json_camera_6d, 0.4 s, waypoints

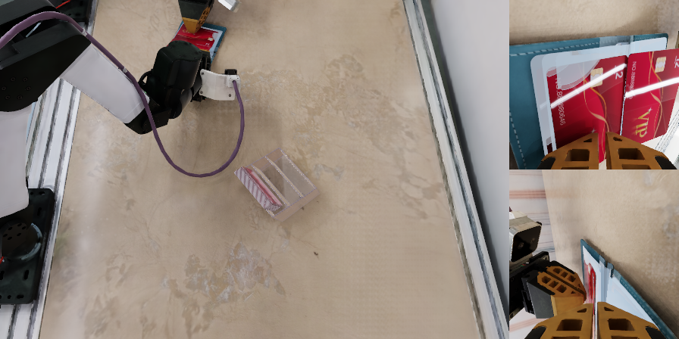R -104 -225 907, 25 -60 77, -12 76 63, 0. L -134 -308 963, -18 92 34, -18 31 -94, 0. Camera 753, 1 -44 -90
{"right": {"position": [-0.104, -0.225, 0.907], "rotation": [0.961, 0.251, -0.114, -0.124, 0.764, 0.634], "gripper": 0.000}, "left": {"position": [-0.134, -0.308, 0.963], "rotation": [0.967, 0.229, -0.109, -0.178, 0.306, -0.935], "gripper": 0.000}}

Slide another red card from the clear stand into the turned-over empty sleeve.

{"right": {"position": [-0.109, -0.222, 0.920], "rotation": [0.962, 0.259, -0.087, -0.160, 0.791, 0.590], "gripper": 0.000}, "left": {"position": [-0.134, -0.307, 0.970], "rotation": [0.963, 0.245, -0.115, -0.197, 0.345, -0.918], "gripper": 0.000}}
